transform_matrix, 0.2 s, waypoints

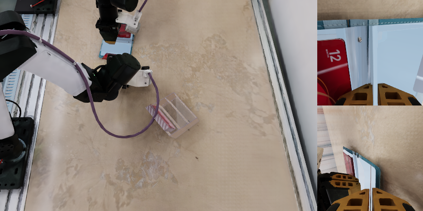R 293 -26 35, 15 84 -52, -12 -51 -85, 0. L 247 74 15, -2 -26 -96, -11 -96 26, 0. Camera 382 -537 753, 2 44 -90, 100 -3 1
right matrix: 0.982 -0.117 0.148 0.293 -0.187 -0.510 0.840 -0.026 -0.023 -0.852 -0.523 0.035; gripper: 0.000
left matrix: 0.994 -0.110 -0.019 0.247 -0.111 -0.958 -0.265 0.074 0.011 0.265 -0.964 0.015; gripper: 0.000

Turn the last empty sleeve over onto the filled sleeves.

right matrix: 0.986 -0.087 0.142 0.289 -0.166 -0.505 0.847 -0.015 -0.002 -0.859 -0.512 0.035
left matrix: 0.994 -0.102 -0.036 0.243 -0.108 -0.962 -0.250 0.078 -0.009 0.253 -0.968 0.012
